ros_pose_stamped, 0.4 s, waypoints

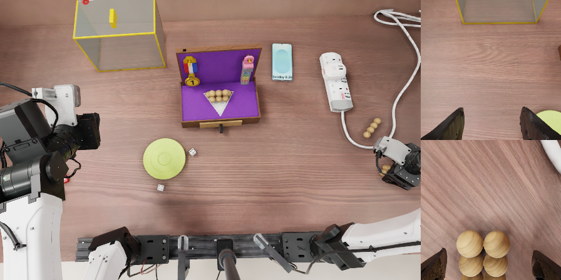R 202 -490 24, 1 -1 -100, 78 -63 1, 62. L 295 314 228, 70 2 -72, 3 -100 0, 44. Camera 63 33 785, 30 0 -95, -1 -100 -1
right_pose: {position: {x: 0.2023, y: -0.4901, z: 0.0244}, orientation: {x: 0.901, y: 0.433, z: 0.002, w: 0.007}}
right_gripper: {position: 0.0622}
left_pose: {position: {x: 0.2951, y: 0.3144, z: 0.2275}, orientation: {x: -0.927, y: -0.017, z: -0.376, w: 0.005}}
left_gripper: {position: 0.0435}

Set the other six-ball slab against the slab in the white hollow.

right_pose: {position: {x: 0.2016, y: -0.4866, z: 0.0210}, orientation: {x: 0.901, y: 0.433, z: 0.005, w: 0.002}}
right_gripper: {position: 0.0613}
left_pose: {position: {x: 0.2951, y: 0.3141, z: 0.2274}, orientation: {x: -0.927, y: -0.016, z: -0.374, w: 0.007}}
left_gripper: {position: 0.0444}
